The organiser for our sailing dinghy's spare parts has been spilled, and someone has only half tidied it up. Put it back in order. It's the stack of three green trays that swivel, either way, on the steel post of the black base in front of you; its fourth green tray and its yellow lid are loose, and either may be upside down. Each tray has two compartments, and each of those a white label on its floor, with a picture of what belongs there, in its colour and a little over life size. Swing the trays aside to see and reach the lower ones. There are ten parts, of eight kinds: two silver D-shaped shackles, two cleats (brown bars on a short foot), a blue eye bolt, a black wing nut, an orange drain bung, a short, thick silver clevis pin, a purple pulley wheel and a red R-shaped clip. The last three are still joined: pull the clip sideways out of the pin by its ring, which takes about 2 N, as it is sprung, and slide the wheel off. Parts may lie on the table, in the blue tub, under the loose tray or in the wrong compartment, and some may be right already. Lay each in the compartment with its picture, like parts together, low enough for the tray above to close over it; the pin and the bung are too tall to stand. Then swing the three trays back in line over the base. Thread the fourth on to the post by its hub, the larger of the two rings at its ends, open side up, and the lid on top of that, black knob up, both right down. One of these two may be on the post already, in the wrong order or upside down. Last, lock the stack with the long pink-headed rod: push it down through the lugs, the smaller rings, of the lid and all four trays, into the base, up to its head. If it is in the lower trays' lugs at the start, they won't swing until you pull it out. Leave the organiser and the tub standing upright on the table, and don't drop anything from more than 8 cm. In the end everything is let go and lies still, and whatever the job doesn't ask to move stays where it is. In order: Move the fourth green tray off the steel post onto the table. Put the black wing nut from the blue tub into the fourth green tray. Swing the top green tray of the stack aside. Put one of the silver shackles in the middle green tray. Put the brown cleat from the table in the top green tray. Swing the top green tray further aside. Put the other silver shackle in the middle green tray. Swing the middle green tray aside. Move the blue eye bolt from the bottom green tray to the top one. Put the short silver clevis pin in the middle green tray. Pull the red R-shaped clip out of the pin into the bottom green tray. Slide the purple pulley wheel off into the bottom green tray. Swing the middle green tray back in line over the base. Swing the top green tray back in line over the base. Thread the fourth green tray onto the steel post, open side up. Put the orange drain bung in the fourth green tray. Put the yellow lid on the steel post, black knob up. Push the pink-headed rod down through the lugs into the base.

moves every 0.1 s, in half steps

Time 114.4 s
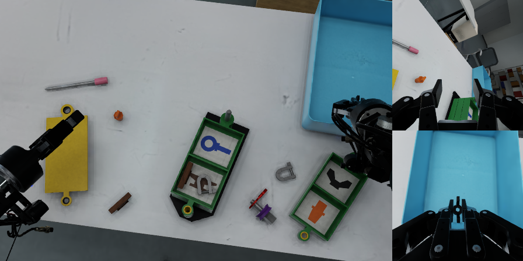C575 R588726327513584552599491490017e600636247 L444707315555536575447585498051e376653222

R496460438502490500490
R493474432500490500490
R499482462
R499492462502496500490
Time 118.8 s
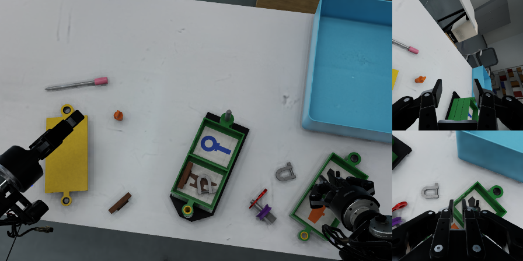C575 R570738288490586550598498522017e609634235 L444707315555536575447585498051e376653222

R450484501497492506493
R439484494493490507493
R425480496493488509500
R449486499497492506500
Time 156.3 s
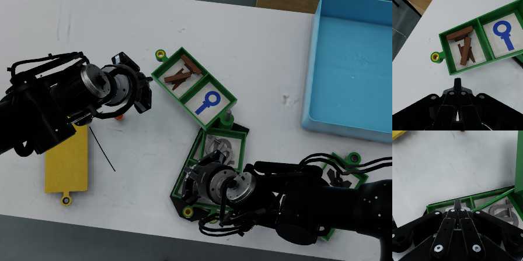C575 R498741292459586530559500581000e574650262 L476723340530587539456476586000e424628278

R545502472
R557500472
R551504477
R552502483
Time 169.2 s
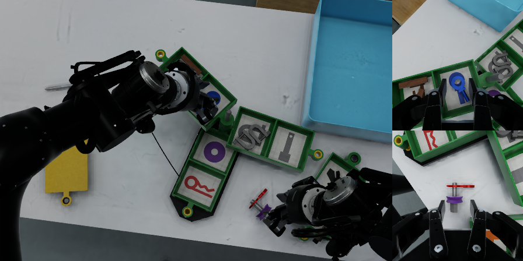C575 R542739273471596506567516572046e598631249 L510722332544585527452497588037e441634280

R504508483493502495500
R502506486493502495500
R502506488
R505506489496500499500e485486510
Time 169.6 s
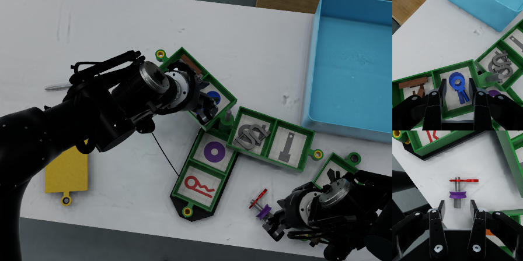C575 R543740269474596502568517571046e596631250 L510722332544585527452497588037e441634280

R504506485494502497500e482484515
R505504493
R501502496
hold
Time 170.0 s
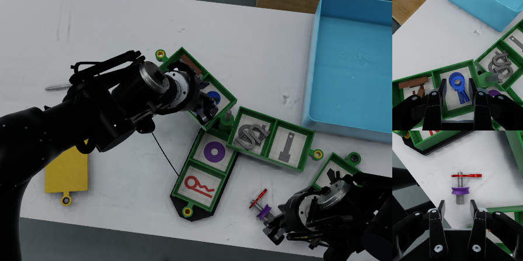C575 R543741267475597500569518570046e594630252 L510722332544585527452497588037e441634280

hold
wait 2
R500518502
R498532502
R498534498
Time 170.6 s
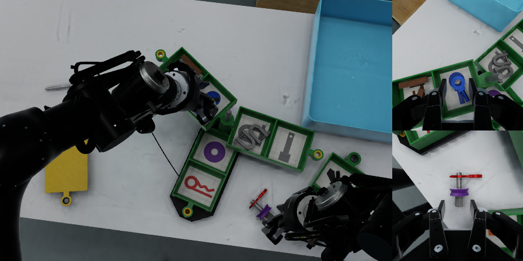C575 R543745268475597501569517570046e593632253 L510722332544585527452497588037e441634280

R498528498
R500522500
R500518500e485508512
R498514500e485504510
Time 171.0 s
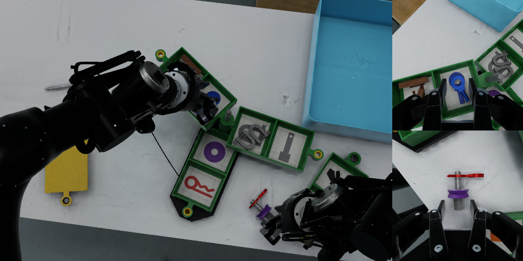C575 R543749267475597500569517570046e592635255 L510722332544585527452497588037e441634280

R498512500
R498514502
R498516498
R498512498
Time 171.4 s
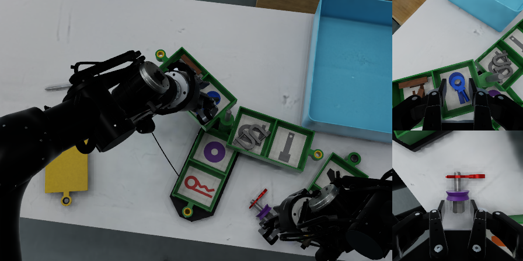C575 R542752267475597500569517570046e590637256 L510722332544585527452497588037e441634280

R500506500498500500460
R500502502498500500460
R500500500500500500467
R500500500500500500480
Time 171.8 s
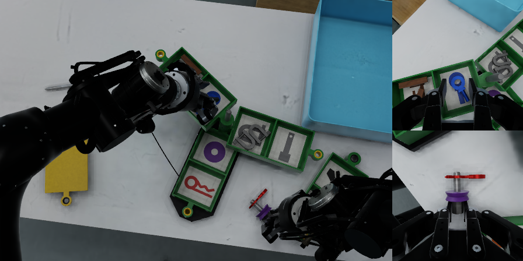C575 R542752267475597500569518570021e590636255 L510722332544585527452497588037e440633279

R500500500500500500480
R500500500500500500480
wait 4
R498456502502500502490 L480472474502496498500
R497414506 L461446449501494496500
R489422526513502510490 L459436449503494496505
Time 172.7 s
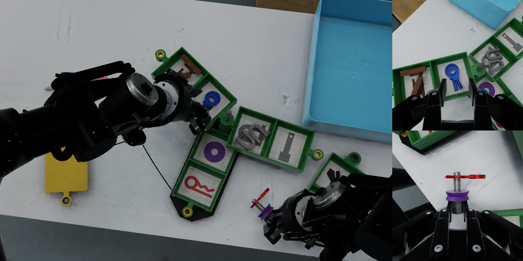C575 R542742268473596502569518570021e593631253 L505716325544585529449497586038e433627278

R483450537522502517490 L466442458503494496505
R484466528518504516490 L473448461501496496500
R482472531518504518490 L477444467503494496500
R480476535522502517490 L481440466503494494500
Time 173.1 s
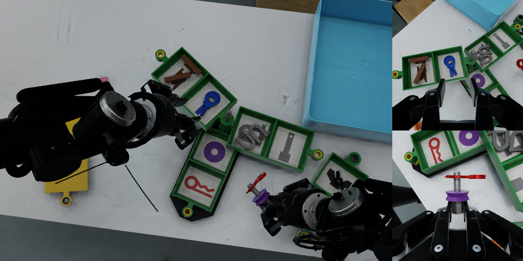C575 R538735275462591517568516572021e598628248 L499706316545583532445497584042e423619275

R483480526518504516490 L486442468503494494500
R483480526518504518490 L504438483503492494508e485462478
R482480531523504519490 L523432493505490493508e502464484
R485484526518504516490 L526438501505492493506
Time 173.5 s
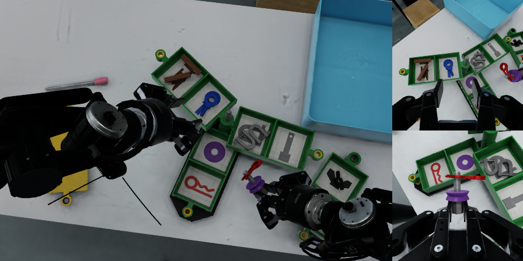C575 R534731281451582531568513572021e602630245 L500694313546581537440499580049e420612271

R485484524516502516490 L542456511503494494500
R482480529518502518490 L554466527503494496500
R484482528518504516490 L559470531503496496500
R486482528520504515490 L557474533503494496500
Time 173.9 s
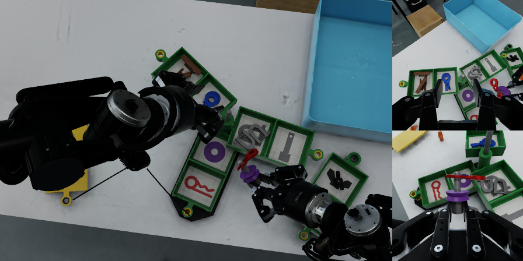C575 R530727287442570542567512573021e603633243 L510687318547578540436500577050e427611272

R484480530520504515490 L559478537503494496500
R486484528518506516490 L559480533503496496500e546520514
R480478535523506519490 L535490518e524518511
R477476539527504523490 L510500503
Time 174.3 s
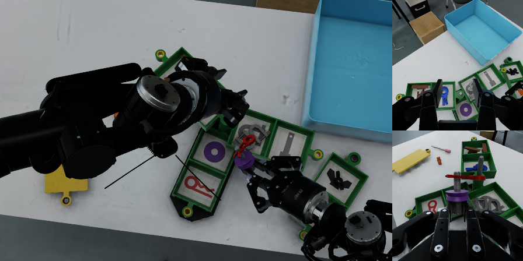C575 R526722294436554555568508572021e604639243 L519684323548577543434500575050e434613274

R473474542529504522490
R475476540527506523490
R473474540527506525490
R475476542529506524490
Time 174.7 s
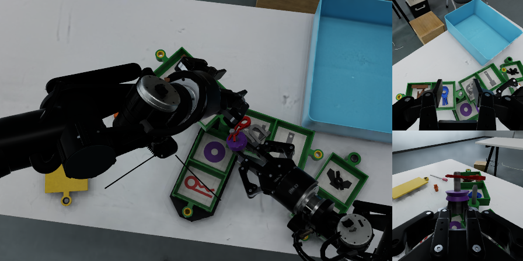C575 R521716303431528566570505571021e601649245 L519684323548577543434500575050e434613274

R473474540529506524490
R471474540527506523490e477572495
R473476538525506521490e478574489
R482482533523508519490
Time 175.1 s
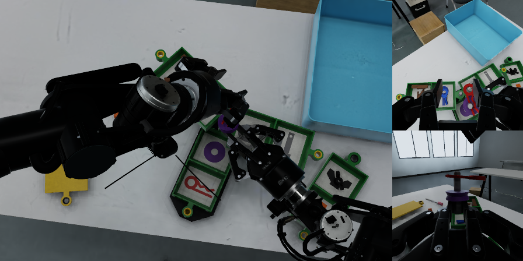C575 R516710312431503573573501569021e597662245 L519684323548577543434500575050e434613274

R485486524518506516490
R490492513509502509490
R491492511507502507490e493534481
R492490513509502507490e493542475
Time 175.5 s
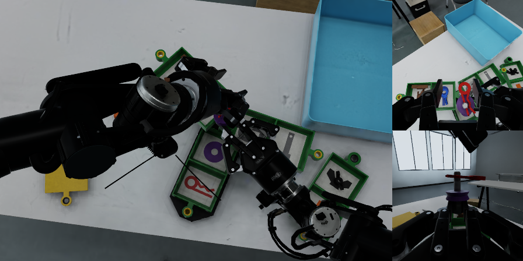C575 R514708315433492574574501567021e593669243 L519684323548577543434500575050e434613274

R496494513509504507490
R494494513507504507490
R491492511507502507490
R491490511509502507490e485534482
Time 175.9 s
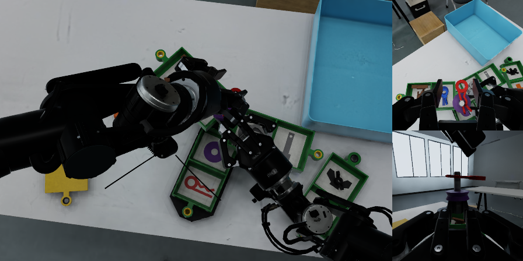C575 R512706317435485574575500566021e590674242 L519684323548577543434500575050e434613274

R493492511509502507490e485538476
R501498508503502506490
hold
hold
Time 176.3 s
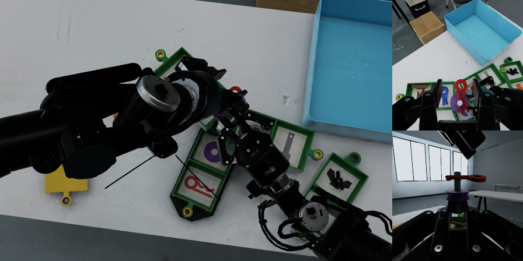C575 R512706318435481574575500566021e589678239 L519684323548577543434500575050e434613274

hold
L506518501497510504500
L512532500495518507500
L508528501497512504500
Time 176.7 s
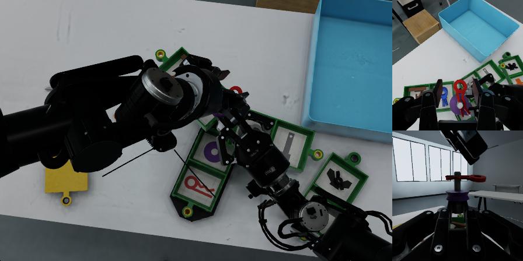C575 R512706319436481574575500566021e588678239 L520687323549578538440499580050e435615275

L504524501496508503500
L506526501496508503500
L504520499
L502516498
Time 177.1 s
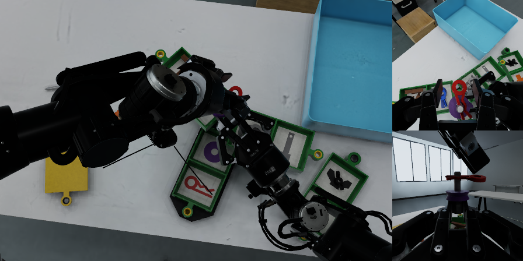C575 R512706319436481574575500566021e588678239 L521691323550580535443500582050e437617276

L502516502
L502518502
L504516499e512498498
L504516499e512496498
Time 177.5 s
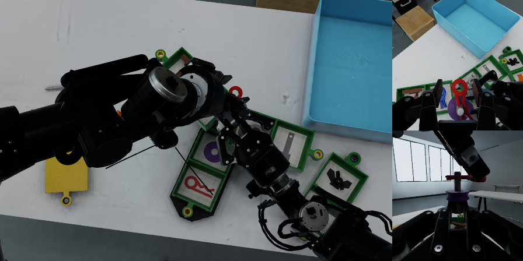C575 R512706319436481574575500566021e588678239 L521694323550580534443500582050e438618276

L504514501
L502508502
L500506500500500500460
L500502500500500500460
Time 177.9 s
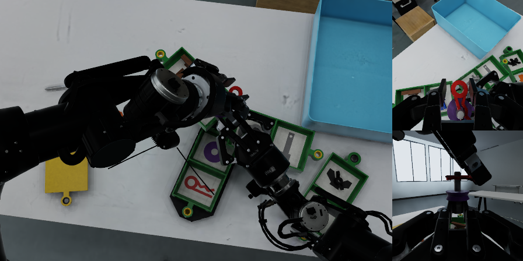C575 R512706319436481574575500566021e588678239 L522695324550580534443500582032e439618276

L500502500500500500462
L498502500500500500475
L498502500500500500475
L500502500500500500475
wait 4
L500500500490500487490
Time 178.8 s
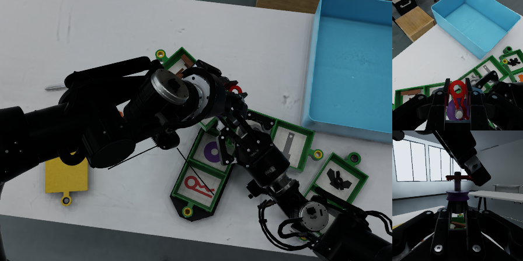C575 R512706319436481574575500566021e588678239 L522695324551579534443502582026e439619276

L500498500480500474490
L503498508486498484490
L508500517
L515500520
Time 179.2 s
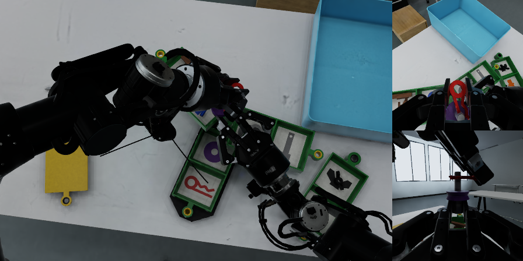C575 R512706319436481574576500565021e588678239 L523695325558576528444513582026e437622277

L515500520
L515500520
L513502519
L510502511
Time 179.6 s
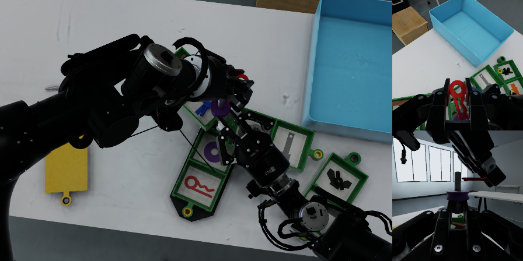C575 R512705318435481574575500566021e588678239 L526696329558577528443513581026e441624278

L509500507
L511498511
L512498513
L511498511
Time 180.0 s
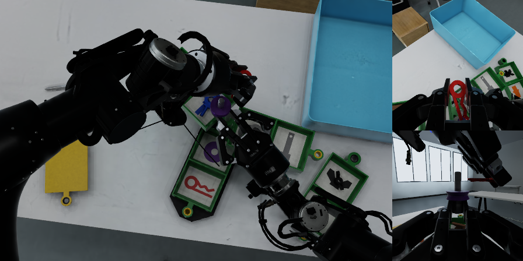C575 R512705318435481574575500566021e588678239 L527696332558577528443513581026e444625278

L511498511
L509498507
L506498501
Le504490497
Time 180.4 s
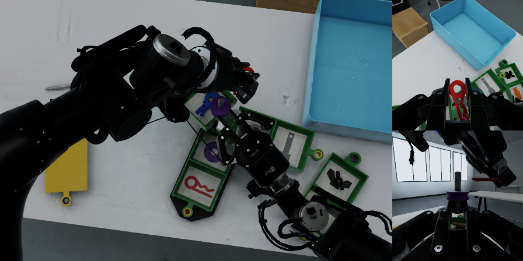C575 R512706318435481574575500566021e588678239 L528696333558577528443513581026e446626278

hold
L504494499
L502496500
hold
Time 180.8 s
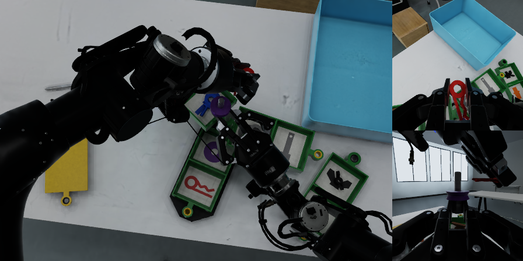C575 R512706318435481574575500566021e588678239 L528696333558577528444513582026e446625278

hold
hold
hold
hold
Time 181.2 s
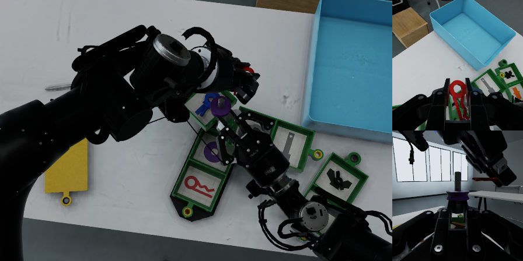C575 R512706318435481574575500566021e588678239 L528696333558577528444513582026e445624277

L484456498500508498490
L467410496498518498490
L449390493500520498490
L443398479500520498490
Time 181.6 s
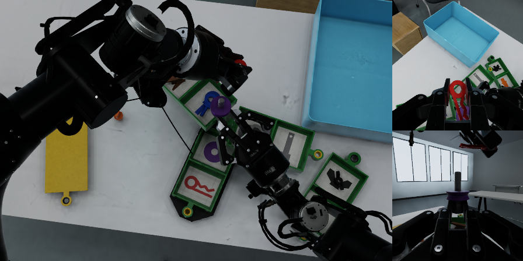C575 R512706318435481574575500566021e588678239 L522680329562576518456515588026e439616275

L445436463498518498490
L452466454499514496490e448454475
L454482446498514498490e450458472
L469486468500508500490
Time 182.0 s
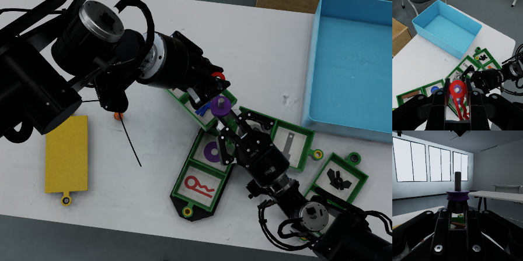C575 R512706318435481574575500566021e588678239 L513672320565575510466517592026e429608271

L477504467500508498490
L473524449498510498490
L466530442498512498490
L477520463500508500490
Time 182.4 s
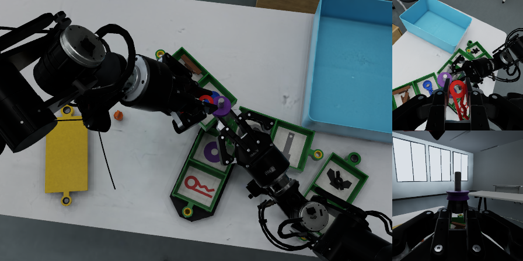C575 R512706318435481574575500566021e588678239 L508676310566575505473518595026e422607269

L483530466498506498490
L484544458500508498490
L480558452498508500490e478512499
L488538467498506498490
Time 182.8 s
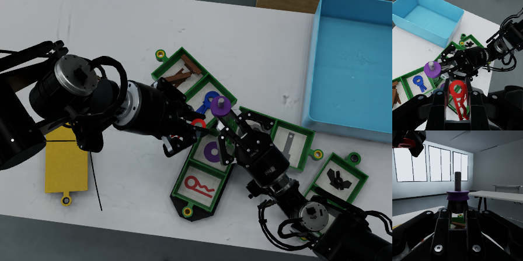C575 R512706318435481574575500566021e588678239 L505684302568574501479518596026e417609268

L490542473498506498490
L494556471498508498490
L491570463496508501490
L495548474
